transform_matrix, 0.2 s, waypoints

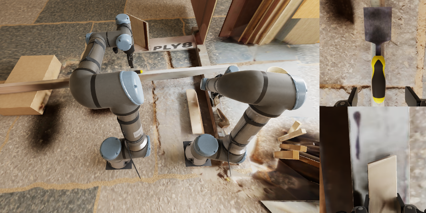R 423 -473 78, 1 0 -100, 0 -100 0, 38. L 583 169 309, 0 0 -100, 100 8 0, 69. Camera -198 2 1060, 49 -2 -87, -4 -100 0
right matrix: 1.000 -0.005 0.006 0.423 -0.005 -1.000 0.002 -0.473 0.006 -0.002 -1.000 0.078; gripper: 0.038
left matrix: -0.081 0.997 -0.001 0.583 0.997 0.081 0.001 0.169 0.001 -0.001 -1.000 0.309; gripper: 0.069

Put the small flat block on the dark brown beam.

right matrix: 1.000 -0.005 0.005 0.423 -0.005 -1.000 0.002 -0.473 0.005 -0.002 -1.000 0.084; gripper: 0.072
left matrix: -0.083 0.997 -0.001 0.583 0.997 0.083 0.001 0.169 0.001 -0.001 -1.000 0.309; gripper: 0.070
